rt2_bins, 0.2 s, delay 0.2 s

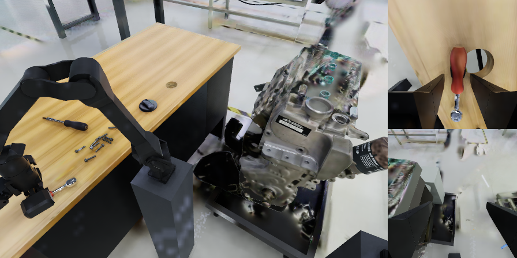R 354 -315 276, 75 -1 -66, -3 -100 -1, 86. L -220 563 17, 0 0 -100, 41 91 0, 40. Camera -325 40 618, 62 31 -72, 43 -90 -1

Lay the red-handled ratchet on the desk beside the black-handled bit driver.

0 128 128 128 128 128 128 0 128 128 128 128 128 128 255
